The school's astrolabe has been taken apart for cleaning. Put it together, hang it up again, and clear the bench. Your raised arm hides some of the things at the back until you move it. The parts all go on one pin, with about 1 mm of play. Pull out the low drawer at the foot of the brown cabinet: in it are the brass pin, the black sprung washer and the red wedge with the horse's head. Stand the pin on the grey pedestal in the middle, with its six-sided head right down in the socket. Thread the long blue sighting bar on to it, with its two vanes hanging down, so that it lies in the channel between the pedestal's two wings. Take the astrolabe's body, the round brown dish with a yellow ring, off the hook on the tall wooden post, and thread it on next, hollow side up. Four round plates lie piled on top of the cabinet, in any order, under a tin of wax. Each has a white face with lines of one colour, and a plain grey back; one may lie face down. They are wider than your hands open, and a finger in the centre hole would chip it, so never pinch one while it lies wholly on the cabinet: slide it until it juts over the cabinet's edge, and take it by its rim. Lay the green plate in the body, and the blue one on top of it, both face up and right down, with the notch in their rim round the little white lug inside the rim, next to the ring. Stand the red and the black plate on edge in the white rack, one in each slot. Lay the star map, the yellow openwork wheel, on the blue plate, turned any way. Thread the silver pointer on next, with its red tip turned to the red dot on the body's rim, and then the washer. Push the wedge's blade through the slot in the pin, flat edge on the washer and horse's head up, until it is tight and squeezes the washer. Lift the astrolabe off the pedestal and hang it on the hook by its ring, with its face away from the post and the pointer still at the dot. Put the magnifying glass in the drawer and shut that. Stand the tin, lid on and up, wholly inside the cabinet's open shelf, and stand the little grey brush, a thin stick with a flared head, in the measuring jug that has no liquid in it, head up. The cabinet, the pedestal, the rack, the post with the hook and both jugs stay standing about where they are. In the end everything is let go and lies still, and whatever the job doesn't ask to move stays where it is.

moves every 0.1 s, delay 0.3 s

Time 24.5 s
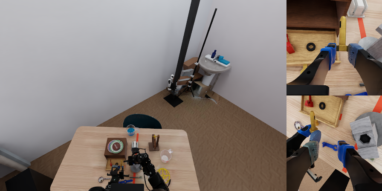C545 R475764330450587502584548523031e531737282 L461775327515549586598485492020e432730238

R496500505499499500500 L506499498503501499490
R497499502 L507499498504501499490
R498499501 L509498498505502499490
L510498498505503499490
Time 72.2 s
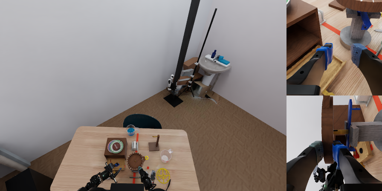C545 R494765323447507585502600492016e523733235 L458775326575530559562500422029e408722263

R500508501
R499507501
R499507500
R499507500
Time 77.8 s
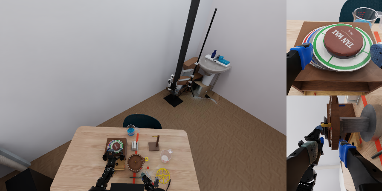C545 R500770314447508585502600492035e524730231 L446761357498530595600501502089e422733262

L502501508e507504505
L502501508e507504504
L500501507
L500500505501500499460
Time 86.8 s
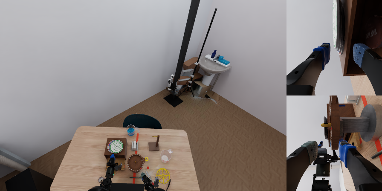C545 R500770314447508585502600492035e524730231 L441768345499508600500600492036e425733253

L500500530
L501498536
L500498535
L501497533
L501502520
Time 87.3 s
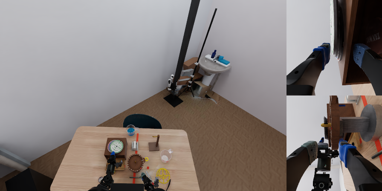C545 R500770314447508585502600492035e524730231 L441770353498509600499600491036e427735259

L501506509
L501509502
L501511500
L501510488
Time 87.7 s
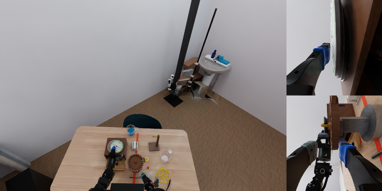C545 R500770314447508585502600492035e524730231 L441770361498508600499600492036e429736267

L501510475496500501500
L501508465496500500500
L500508461497501501500e497497466
L497505473497500501518e498497475
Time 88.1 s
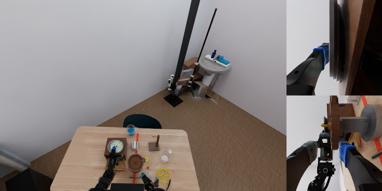C545 R500770314447508585502600492035e524730231 L442771360498505600501600495037e430736267

L496501485497499500518
L498495495498500500510
L497490499
L496494491
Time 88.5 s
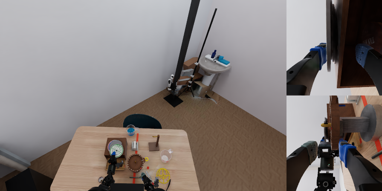C545 R500770314447508585502600492035e524730231 L443772350499507600501600493048e429735257

L497497483
L497502484
L500499487501500501476
L502497490503499501476
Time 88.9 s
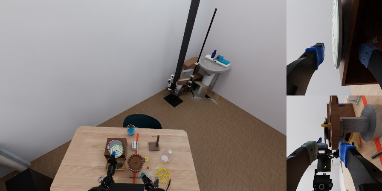C545 R500770314447508585502600492035e524730231 L443769347499508600502600492054e428734254

L504497490503500500486
L503499492
L504498496501500500500
L506497499503500500500
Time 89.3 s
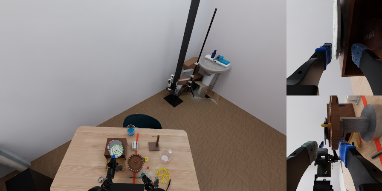C545 R500770314447508585502600492035e524730231 L443769344499505600500600495031e427734251

L508496500504500500500
L507497500503500500500
L505497500
L502498501
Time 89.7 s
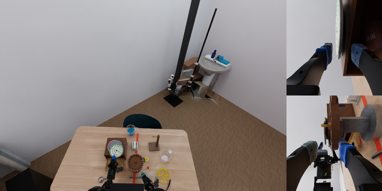C545 R500770314447508585502600492035e524730231 L445768342499503600500600497030e428734250

hold
hold
hold
hold
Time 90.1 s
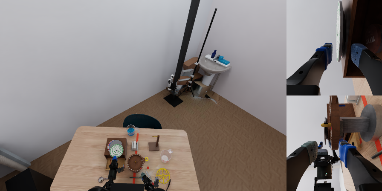C545 R500770314447508585502600492035e524730231 L446767342499501600500600499030e429734250

L500499502501500500486
L500499504501500500486
L501500503501500500476
L501500502500500500483
L501500500500500500495
hold
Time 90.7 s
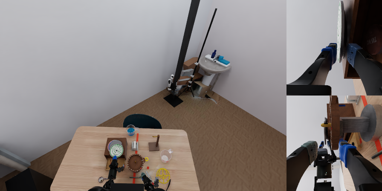C545 R500770314447508585502600492035e524730231 L446767343499500600500600500011e429734251

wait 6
L500491495
L499480490
L507477486500506501497
L512484484498512502497
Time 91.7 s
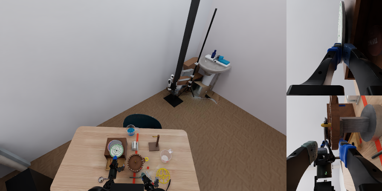C545 R500770314447508585502600492035e524730231 L447766343499501600500600499004e429734250

L518492486497517503497
L520496488497518503497
L521498490497518503497
L522497490497519502497
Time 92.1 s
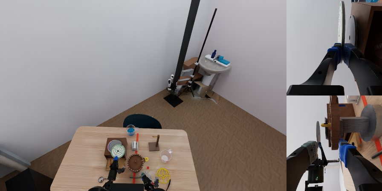C545 R500770314447508585502600492035e524730231 L451759339509501600500600499004e425731246

L521497490497519502497e480490510
L521496491498518503497
L521495492498519503497
L521494493498519502497
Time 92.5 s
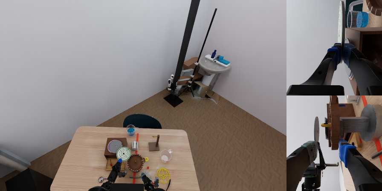C545 R500770314447508585502600492035e524730231 L460759334534508594496600493004e419728247

L521495493499518502497
L521495493499518502497
L520495494498517502497
L516494496499514501497
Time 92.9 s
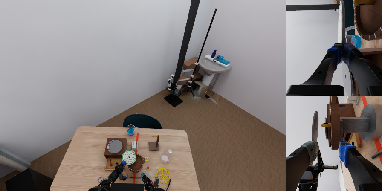C545 R500770314447508585502600492035e524730231 L471759330559514580490599490004e413725251

L512494497500511501497
L507500499501506501497
L502504501
L500507501501501500497
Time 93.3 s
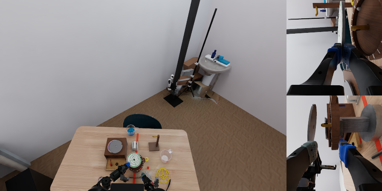C545 R500770314447508585502600492035e524730231 L477759327572518567486598488004e412725255

L501506501
L502504501
L502504501501501499497
L502503501
